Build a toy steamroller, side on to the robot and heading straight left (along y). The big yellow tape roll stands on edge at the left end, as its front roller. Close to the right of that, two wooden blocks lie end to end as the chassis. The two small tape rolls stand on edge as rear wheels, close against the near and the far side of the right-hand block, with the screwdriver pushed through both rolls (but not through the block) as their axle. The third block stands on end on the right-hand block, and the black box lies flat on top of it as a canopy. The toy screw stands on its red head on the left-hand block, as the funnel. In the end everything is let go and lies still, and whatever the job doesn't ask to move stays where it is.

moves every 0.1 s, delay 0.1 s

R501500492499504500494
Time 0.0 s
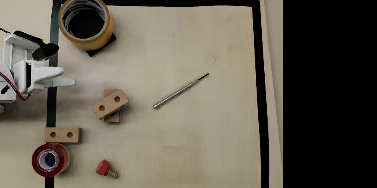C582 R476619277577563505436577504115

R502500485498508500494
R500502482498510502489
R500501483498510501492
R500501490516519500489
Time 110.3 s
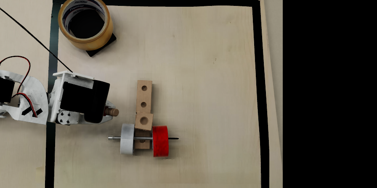C582 R491616262587547485518498598011

R511497512497493487490
R511497512498494487490
R514496512498494486490
R517493511498494484490
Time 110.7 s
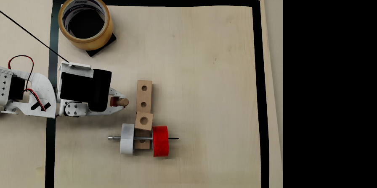C582 R495616266595529490511498599011

R520492511498495482490
R522494511498495482490
R513497508498496490490
R508504506499498494490
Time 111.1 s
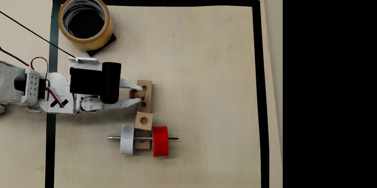C582 R502614269600508495505498600011

R507508505499498494490
R507510505499498495490
R505504505499498496490
R502503504498498498490
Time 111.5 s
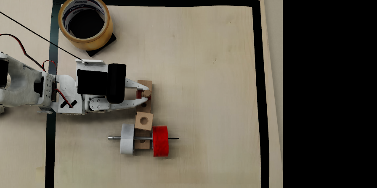C582 R505618269600503496504498600011

R501504504
R501505504
R501504504
R501504504
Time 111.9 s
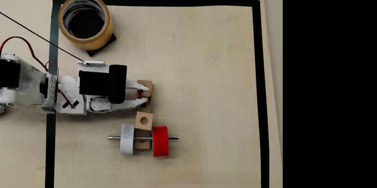C582 R505620269600503496504498600011

R502503504
R502500504
R501499504
R501499504
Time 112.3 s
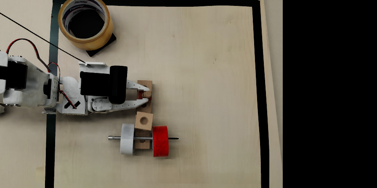C582 R505622269600502496504498600011

R501499503
R501499503
R500500503
hold
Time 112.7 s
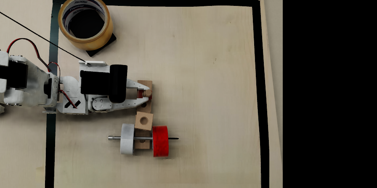C582 R505622270600502497503499600011

hold
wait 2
R500500500500500500514
R500500500500500500510
R500499503500499500511
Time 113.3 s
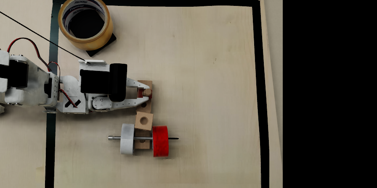C582 R505622270600501497503500600016

R500500504500498500505
R500500503
hold
hold
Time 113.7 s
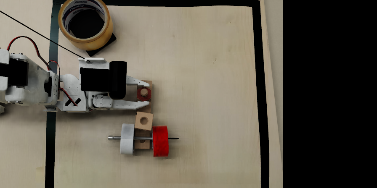C582 R505622271600501499501500600024

hold
R491501501500499505500
R481502501500499510500
R480501506501497514500
R484498511501496516500
R486496513501495515500
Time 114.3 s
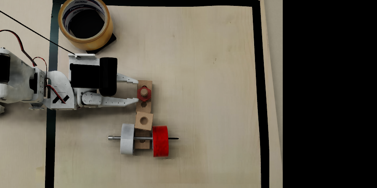C582 R500621273599513502498500600024

R488495511500495512500
R490497510500495512500
R491497510499496511500
R491497510499496511500
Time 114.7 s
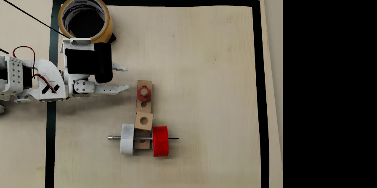C582 R496619278595531509491500600024

R490498509499496511500
R491496509499496510500
R493494510499495509500
R493493511499495510500
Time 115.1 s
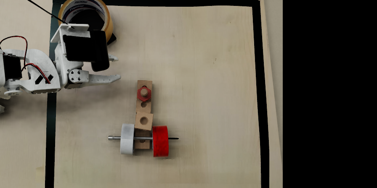C582 R492618283587548515484500599024

R492492513499494511500
R491491514498493512500
R490491514497493512500
R494493508499496507500
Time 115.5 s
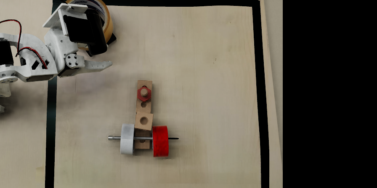C582 R488616288574564520474500596024

R495495507499497506500
R493496508498496509500
R493496508498496509500
R496498505499498506500
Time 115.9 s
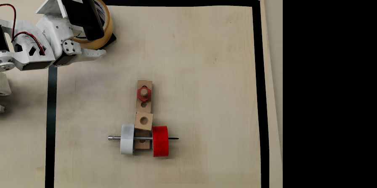C582 R486613292566572523467500594024

R496501505499498506500
R495502505498498506500
R495502505498498506500
R495503505498498507500
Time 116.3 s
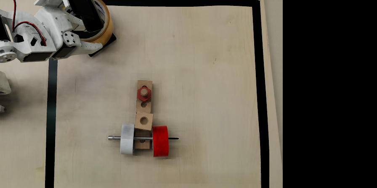C582 R484614294559577524462500593024

R496503505498498506500
R498502502
R498501500
hold
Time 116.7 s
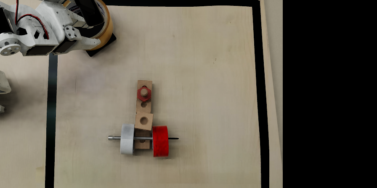C582 R483614296554581524459500591024

hold
R499512499
R498525499
R496528499
R495523498500502503500
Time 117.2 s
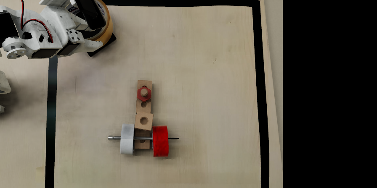C582 R484619296555580524459500591024

R498514494500504502492
R501509490500505502492
R501505492500504501494
R499503495500503501500
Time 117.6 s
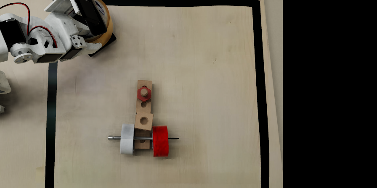C582 R483624295554581524461500592017

R499503497500502501484
R500502497500502501484
R499502496500502501490
R499502497500502501490
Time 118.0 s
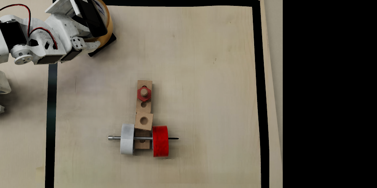C582 R483624295554581523461500592011

R499502497500502501490
R500494498
R501487498
R502483499
R503480501501500497491
R506482503502500495491
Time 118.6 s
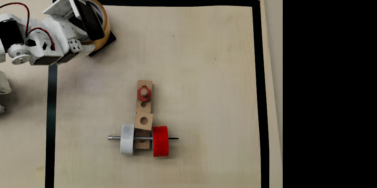C582 R481624293548586520463500593010

R507487504503500494491
R506489503502500494491
R505490503502500495491
R505490503502500495491
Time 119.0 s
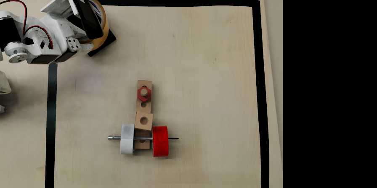C582 R481622293548585520463500593010

R505491503502500495491
R504493502502500497491
R503495502
R502497501
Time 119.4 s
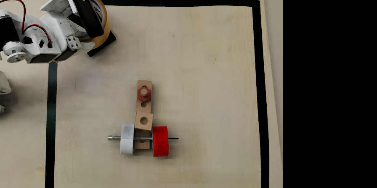C582 R482620294551584521463500593010

hold
hold
R510484504500496493491
R519468508499492486491
R524466510499491482491
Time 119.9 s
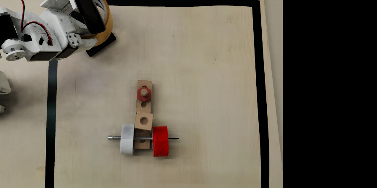C582 R485616295556580523460501592010

R524476509499492483491
R514490504485482485491
R505497500471472485491
R500502499467470487491
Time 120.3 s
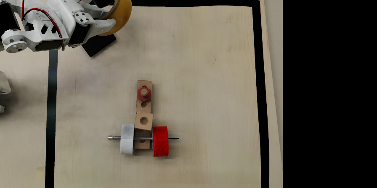C582 R492607298568568528442526578010

R500503499467470487491
R500503499467471488491
R500502499467470487491
R499503498467471488491
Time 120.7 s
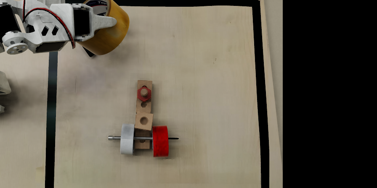C582 R493607298568568527427565522010

R499503498467471488491
R499503499467471488491
R499503499467471488491
R500503499467470488491
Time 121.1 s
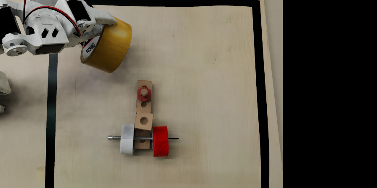C582 R493606298569568526446572457010

R500503498466470488491
R507505501479481488491
R515507505493491488491
R516513506496494488491
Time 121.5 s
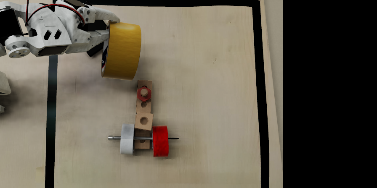C582 R495606299573562527480558421010

R514518505496495490491
R507514503496497495491
R503515501497498498491
R503516501497498498491
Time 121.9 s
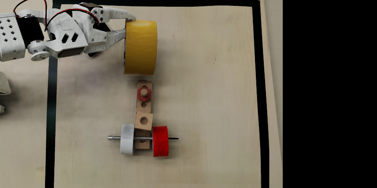C582 R500610301580553529492557419010

R502517500497498498491
R501515500
R499513499
R498512499
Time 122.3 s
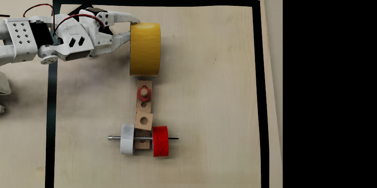C582 R502615301581551530495557418010

R498511499
R497512499
R498511498
R497511499498499502491
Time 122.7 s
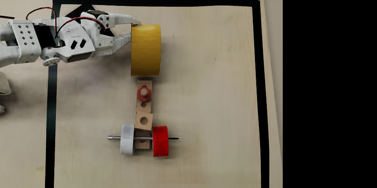C582 R502616301582549530496557418010

R497509498497499502491
R497509498497499503491
R496509499497499503491
R496509498498500503491
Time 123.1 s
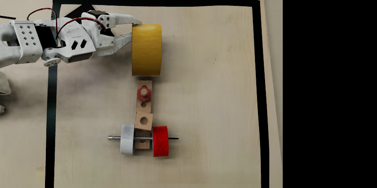C582 R502616301582548530497557418010

R496509498498500503491
R497507499498499502491
R498504499
R499504499
R499503499
